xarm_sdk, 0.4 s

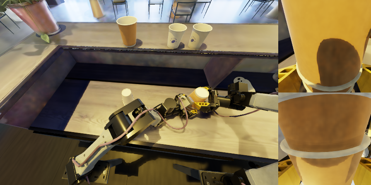R 361 -223 113, 26 95 -16, -96 26 1, 76. L 357 -218 41, 37 -93 -7, -93 -37 0, 84. Camera 81 50 567, 54 7 -84, 8 -100 -4
right.set_servo_cartesian([361.4, -223.4, 112.6, 176.8, 80.7, -108.4])
right.set_gripper_position(686)
left.set_servo_cartesian([356.8, -217.8, 41.4, 177.9, -86.0, -66.2])
left.set_gripper_position(760)

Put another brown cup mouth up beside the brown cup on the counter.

right.set_servo_cartesian([355.6, -221.1, 142.0, 165.1, 82.7, -119.5])
right.set_gripper_position(660)
left.set_servo_cartesian([353.1, -216.4, 18.7, 176.6, -83.2, -64.4])
left.set_gripper_position(729)
